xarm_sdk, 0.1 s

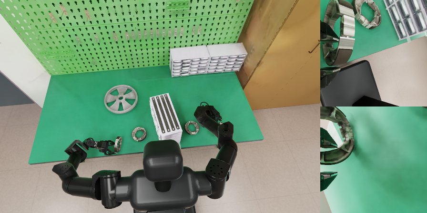R 489 -472 69, -14 -57 -81, 87 -47 18, 45. L 337 327 51, -4 -76 -65, -96 21 -18, 45. Camera -119 5 1371, 52 -2 -85, -6 -100 -2
right.set_servo_cartesian([489.0, -471.7, 68.6, 167.6, 34.0, 54.7])
right.set_gripper_position(354)
left.set_servo_cartesian([337.4, 327.2, 50.6, -164.6, -47.3, -113.8])
left.set_gripper_position(357)

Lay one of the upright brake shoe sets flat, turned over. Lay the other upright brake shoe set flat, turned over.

right.set_servo_cartesian([497.8, -451.9, 80.7, 167.7, 32.1, 55.1])
right.set_gripper_position(361)
left.set_servo_cartesian([340.3, 350.9, 60.6, -164.6, -45.0, -113.3])
left.set_gripper_position(366)
